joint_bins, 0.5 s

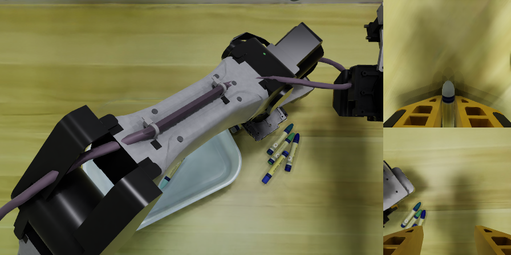R joints -4 84 69 -57 -1 -4, 322 -247 159, 33 0 -94, 1 -100 0, 45. L joints -46 132 102 -51 2 9, 331 -113 13, 9 -13 -99, -81 -58 0, 10. Camera 134 -21 647, 26 3 -96, 4 -100 -2

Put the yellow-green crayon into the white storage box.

128 128 128 128 128 128 124 127 130 142 118 128 128 0
